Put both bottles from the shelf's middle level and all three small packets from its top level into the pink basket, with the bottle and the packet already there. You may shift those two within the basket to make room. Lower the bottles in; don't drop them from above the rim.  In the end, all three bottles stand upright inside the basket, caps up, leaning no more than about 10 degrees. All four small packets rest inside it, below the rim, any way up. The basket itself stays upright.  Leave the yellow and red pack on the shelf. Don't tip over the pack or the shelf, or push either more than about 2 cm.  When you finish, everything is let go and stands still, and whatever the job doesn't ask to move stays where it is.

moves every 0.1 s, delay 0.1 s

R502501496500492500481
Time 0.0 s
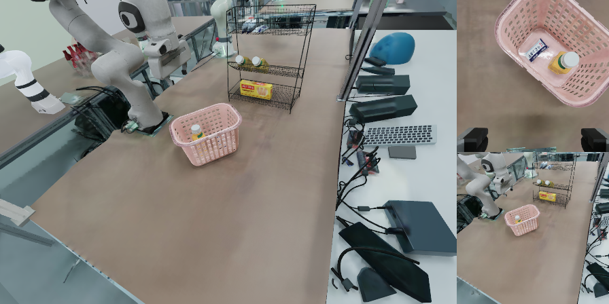C548 R439581431500600499456499410079e335496482

R505501491500483500481
R509502483500469500495
R513504476500459500509
R517507472500451501500
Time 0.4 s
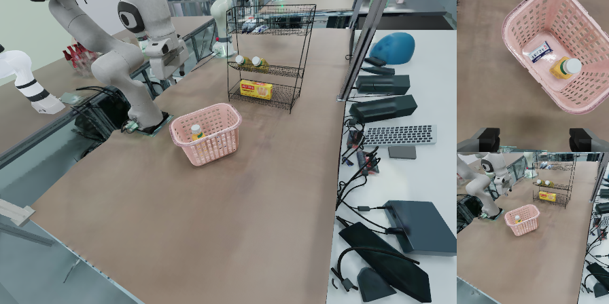C548 R440581428501600499478499402059e337495479

R519509470500447501500
R521510470500446501500
R521511469500445501500
R521511469499445501500
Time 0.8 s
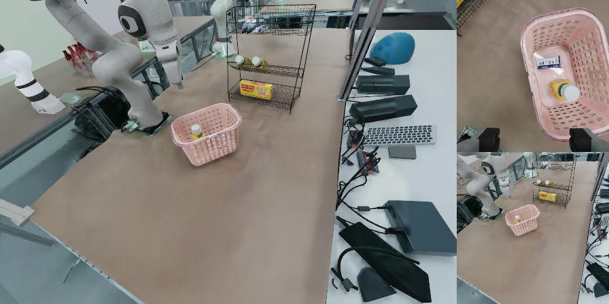C548 R444582420501600500530500405059e342493472

R521511469499444501500
R521512469499444501500
R521512469499444501500
R520513468498444501500
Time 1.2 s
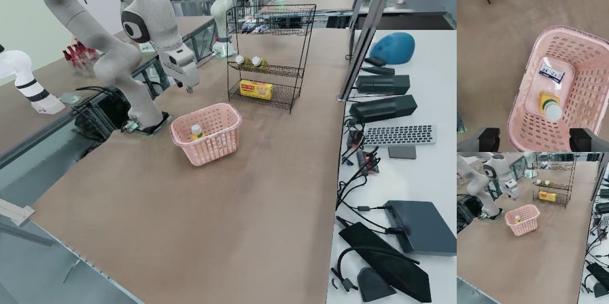C548 R448584413501600501571500430059e348491465

R520514468498444501500
R520515468498445501500
R520515467498445501500
R520516468498447501500
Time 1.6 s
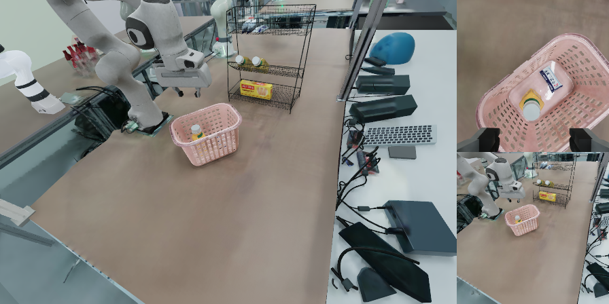C548 R453587405501600501598499478059e356490459

R519516470498449501500
R517514476499458501500
R515512481500467501500
R512508488500479500500
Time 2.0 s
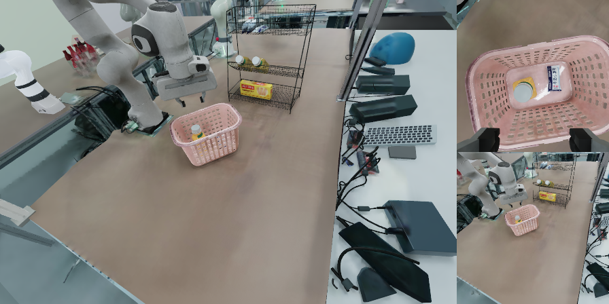C548 R456591397500600500597500526059e365490456

R509506493500488500500
R506504496500494499500
R505503498501497499500
R504503499
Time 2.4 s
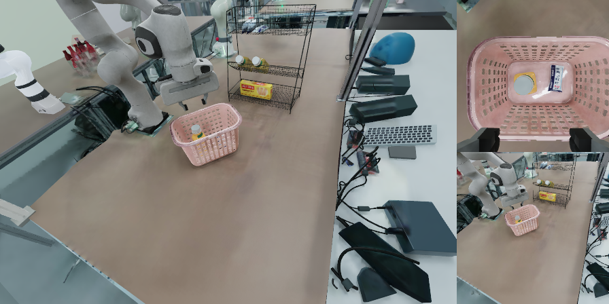C548 R458592395499600499592501539059e369490456

R504503499
R503503499
R502502499
hold
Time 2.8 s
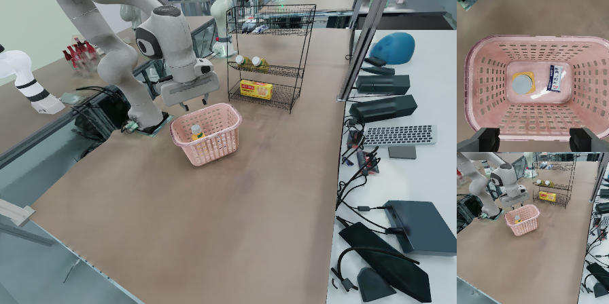C548 R459593395500600500592500540059e369490455

hold
hold
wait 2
R495509503500498500500
R490518506500497500500
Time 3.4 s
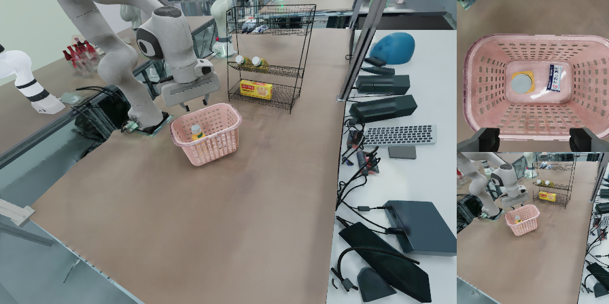C548 R459593394500600500592500540059e370490455

R481537512500494500500
R473552517500491500500
R472562517500491500500
R474566516500492500500
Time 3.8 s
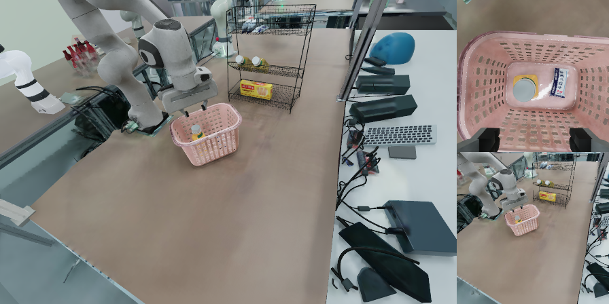C548 R455602397500600500589500545059e372490455

R482557512500495500500
R490549508500497501500
R496538504
R499531502
